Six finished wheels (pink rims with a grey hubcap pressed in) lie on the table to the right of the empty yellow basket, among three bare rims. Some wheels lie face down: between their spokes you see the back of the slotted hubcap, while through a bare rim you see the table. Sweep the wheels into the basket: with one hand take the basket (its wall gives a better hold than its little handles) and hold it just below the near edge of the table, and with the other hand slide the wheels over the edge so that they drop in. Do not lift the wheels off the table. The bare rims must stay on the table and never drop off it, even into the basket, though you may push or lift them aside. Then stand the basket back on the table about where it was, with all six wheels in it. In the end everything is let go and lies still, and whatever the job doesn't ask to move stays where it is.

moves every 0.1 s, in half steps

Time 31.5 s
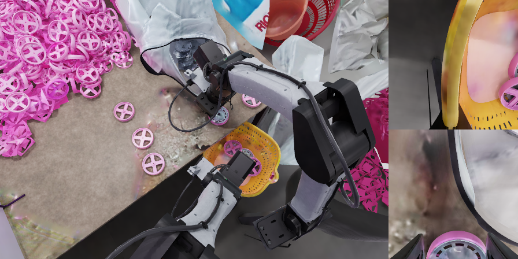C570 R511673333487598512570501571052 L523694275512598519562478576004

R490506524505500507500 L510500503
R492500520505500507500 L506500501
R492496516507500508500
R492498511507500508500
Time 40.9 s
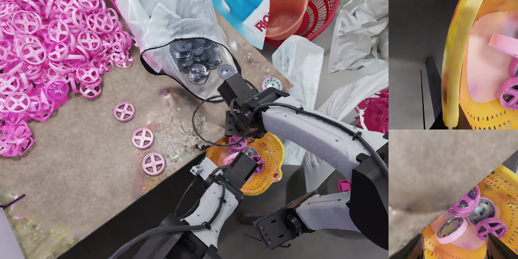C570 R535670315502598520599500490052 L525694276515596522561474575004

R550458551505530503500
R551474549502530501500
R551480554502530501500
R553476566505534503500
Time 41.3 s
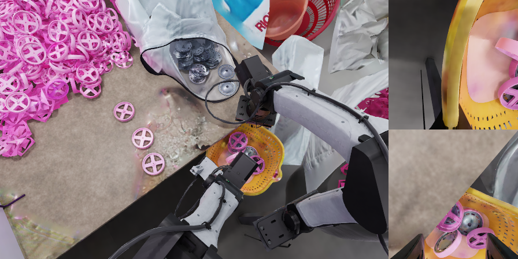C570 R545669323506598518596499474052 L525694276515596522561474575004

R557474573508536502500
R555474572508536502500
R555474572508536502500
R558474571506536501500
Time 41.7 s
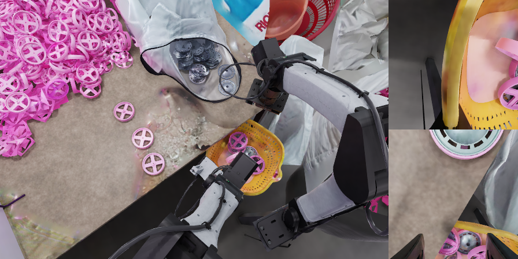C570 R553669333509598517591499459052 L525694276515596522561474575004

R559474572507536499500
R559474569507536499500
R560474567505538498500
R562472567505538498500
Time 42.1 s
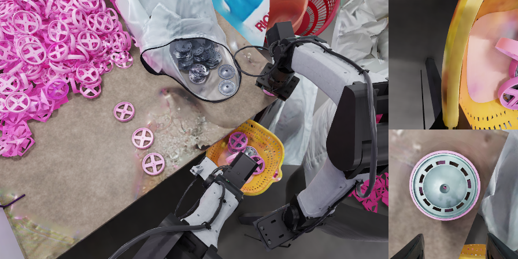C570 R563669346511598516581500441052 L525694276515596522561474575004

R565472566506538497500
R566474564505542496500
R566476559505544496500
R551476545503538495500
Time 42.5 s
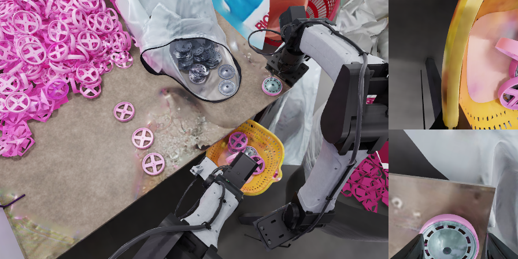C570 R572670357513598515568501427052 L525694276515596522561474575004

R537494524503526495500
R524506510503514495500
R519514508503508495500
R519510508503506495500
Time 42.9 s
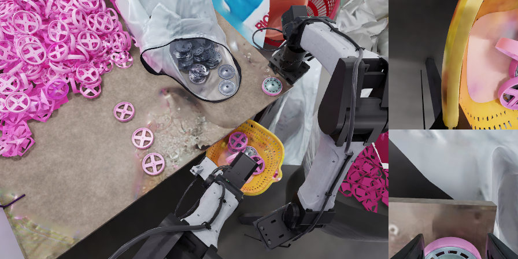C570 R574673359515598512564500423052 L525694276515596522561474575004

R517510507505506496500
R515506506505506496500
R512504504505506494500
R512502504505504494500
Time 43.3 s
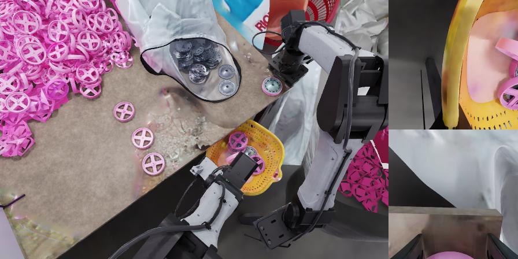C570 R575677359515598512563500423052 L525694276515596522561474575004

R510502503505504494500
R510506503505504496500
R510510498505504496500
R509510496503504495500
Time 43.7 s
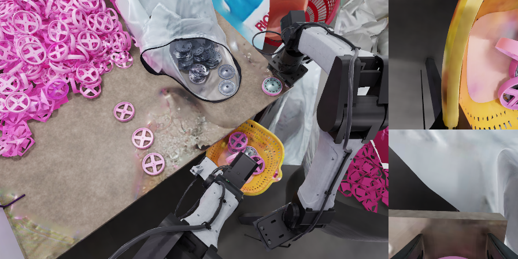C570 R575678360515598514563501423052 L525694276515596522561474575004

R510510494500504496500
R510510494500504496500
R510510494500504496500
R510510494500504496500
R510510494500504496500
R510510494500504496500
R510510494500504496500
R510510494500504496500
R500506491500504496500
R493500487500504496500
R470492475
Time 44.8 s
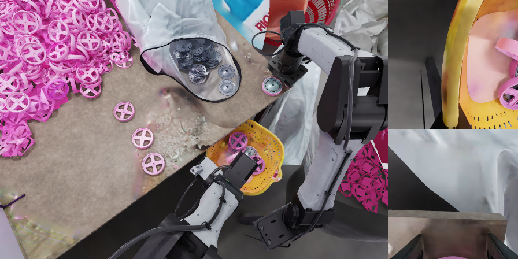C570 R575678360516598515563501422052 L525694276515596522561474575004

R449482464499502497500
R425482449498496499500
R410482439497492501500
R423482444496492503500
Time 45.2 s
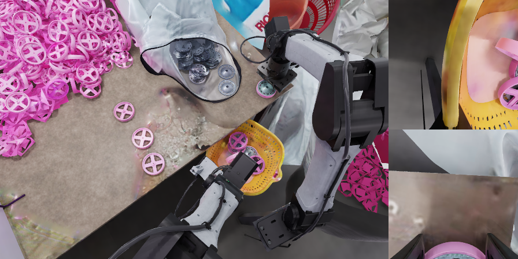C570 R566677356518597516566500425052 L525694276515596522561474575004

R429482447498492504500
R429482445498490504500
R439482448499490502500
R432482444499486502500
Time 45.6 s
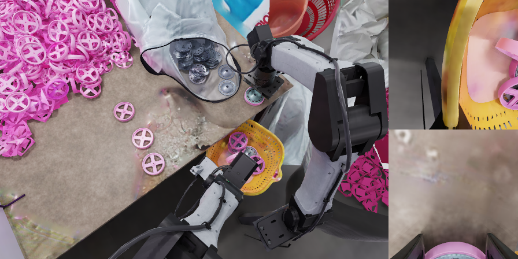C570 R555677349516597516571500429052 L525694276515596522561474575004

R431482441499484502500
R442482447499486502500
R438482442499482502500
R438482438501480503500
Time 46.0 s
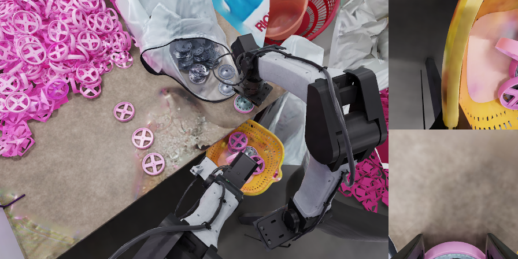C570 R546677343515597518577500436052 L525694276515596522561474575004

R448482444501482503500
R446482440499472502500
R446482440501464503500
R447482434499454502500
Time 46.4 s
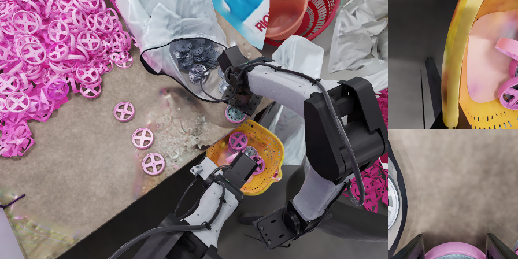C570 R537677335512597520585500448052 L525694276515596522561474575004

R449482433499448502500
R461482441499446502500
R469482448502446501500
R475482449502444501500
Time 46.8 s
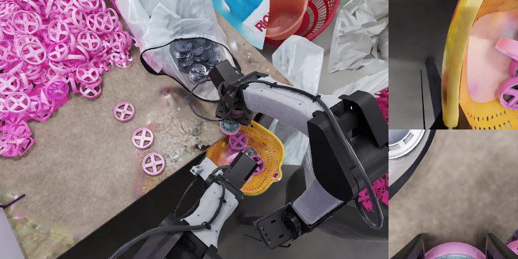C570 R531677327507598521595500468052 L525694276515596522561474575004

R479482450501444503500
R485482447501444503500
R488482446501444503500
R498470431501458503500
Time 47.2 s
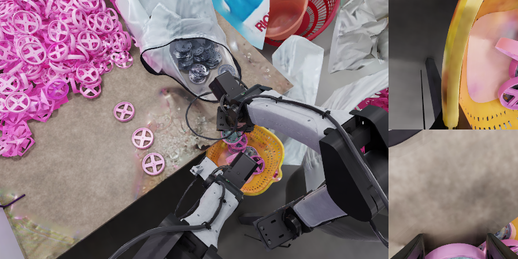C570 R529677320501598522600500493052 L525694276515596522561474575004

R505458421502474501500
R506458442504486502500
R505434478505490503500 L489500492
R506414505504490505500 L477500483
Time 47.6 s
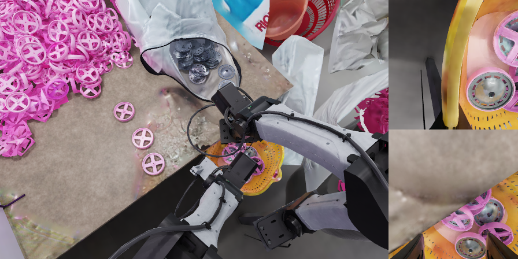C570 R530675310500598520600499505052 L525694276515596522561474575004

R506408514504490505500 L472500481
R507400538508482506500 L462492473
R515408549509474505500 L456486472
R519412558507466504500 L447486468505502496498
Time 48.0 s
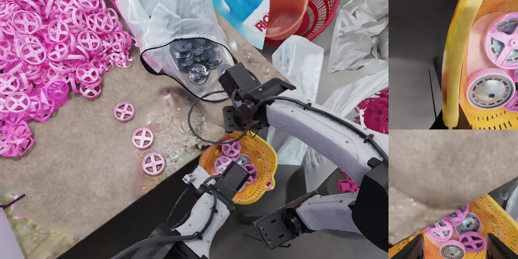C570 R532663317497598521599500513052 L518695269513597521562476575004

R518420557505464503500 L437488465
R515428553504464502500 L436492462505502496498
R510444537502468501500 L447492468505502496498
R507454522502474501500 L446492465505504496498
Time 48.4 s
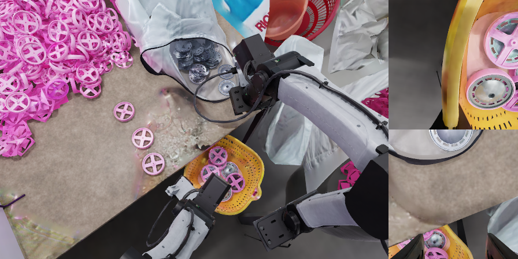C570 R535655326494597522597500526052 L507695262512597521561476575004

R504458513501478503500 L446492465503504495498
R502462510503484504500 L448494466503504495498
R501466507504490505500 L451496468
R498470504505494503500 L459498470502504496498
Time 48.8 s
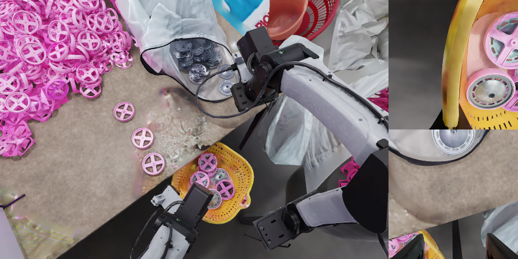C570 R536653328493598520594500533052 L498694255513597522561475576004

R497472501505496503500 L465498472
R496470503506498505500 L469498477
R495470504506498505500 L475498483
R495470504506500505500 L486500488
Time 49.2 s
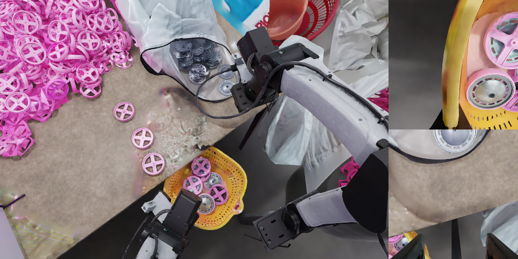C570 R536654327493598519594500534052 L493693252514597522560474575004

R497470505507500504500 L488500489
R497470505507500504500 L489500487
R497470505507500504500 L485500485
R497470505507500504500 L483500484
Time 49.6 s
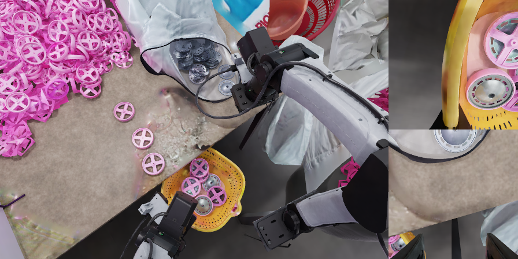C570 R536654327493598519594500534052 L491693251514596523561473575004

R496470507507500504500 L483502484
R497474505507500504500 L484504483
R499480502505500503500 L490504485
R500484500 L493504487
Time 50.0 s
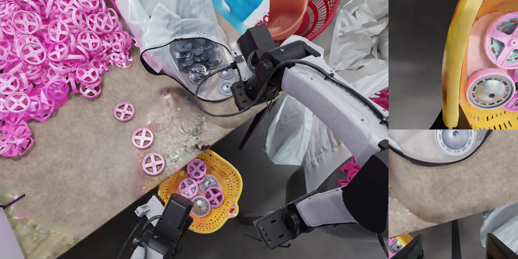C570 R535652328493598520594500534052 L489693250514596524561473575004

R500484500 L497504489
R500484500 L497504489
R500484500 L497504489
R500484500505500503500 L497502492
R500484500505500503500 L497502492
R500484500 L497502492
R500484500 L497502492
R500484500 L497502492
R500484500 L497502492
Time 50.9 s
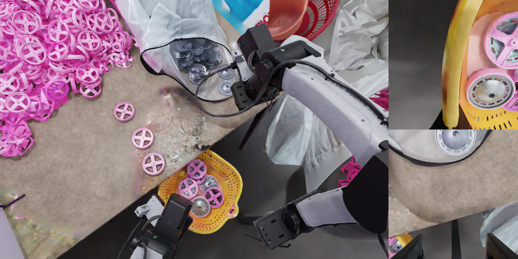C570 R535652328492598520594500534052 L489693250514596524561473574004

R500486500 L497502492
R500492500 L497504492
L498502495
hold
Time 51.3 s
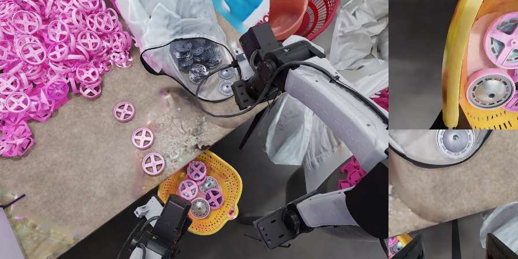C570 R535650328491597522594500534052 L489693249515596523561473574004

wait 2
L494502486500508500498
L488502476500516500498
L479502455500532500498
L473502443500544500498
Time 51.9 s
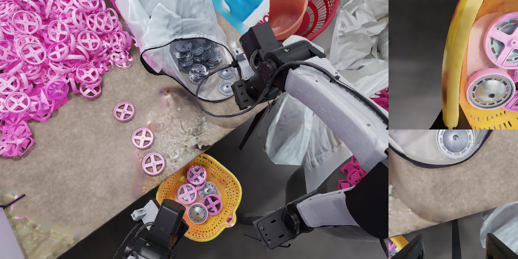C570 R535650328491597522594501534052 L486693245517596522567472569004

L472502433498552499498
L472502429497558501498
L483474442496548500498
L494446456496536500498
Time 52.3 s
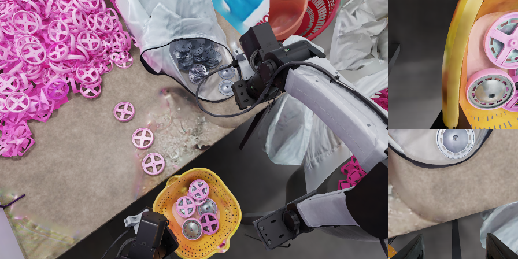C570 R535650328491597522594501534052 L481691237521596520580471553004

L502420470494524499498
L506404480491514500498
L504390480487508500498
L502384474484504501498
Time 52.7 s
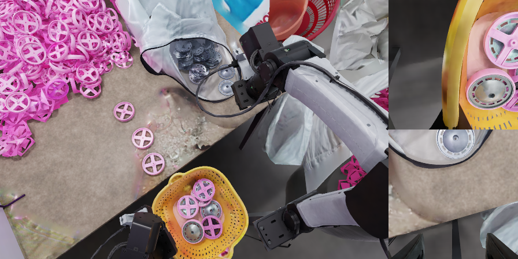C570 R535650328491597522594501534052 L482677238522595522583470547004

L499374472484504501498
L494368472485502499498
L479392475487494500498
L466418480487484500498
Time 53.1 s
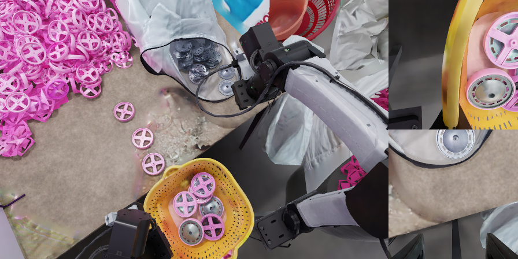C570 R535650328491597522594501534052 L479654238522595522582470549004

L463458480485472499498
L469476486488464498498
L471486494493458496498
L469484504497452496498
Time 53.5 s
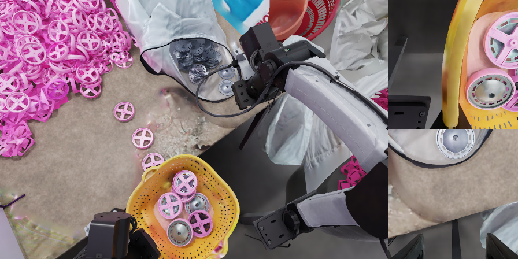C570 R535650328491597522594501534052 L473652236518596520571473565004

L460484513499448497498
L453488516501446498498
L450488517500446500498
L450488519502446501498
